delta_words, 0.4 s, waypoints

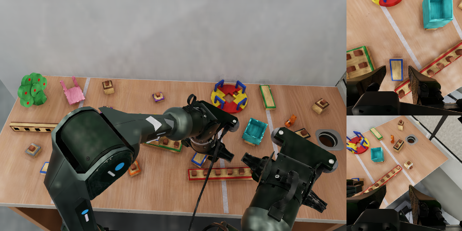R 230 570 233, 29 89 35, 78 -1 -63, 52. L 85 673 366, 14 96 22, 83 0 -56, 54. Camera 712, 0 81 58, 100 0 0

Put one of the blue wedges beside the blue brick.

R right 1 up 1 away 1 tipnear 1 tipleft 1 open 2 L left 2 down 14 away 2 tipaway 0 close 1
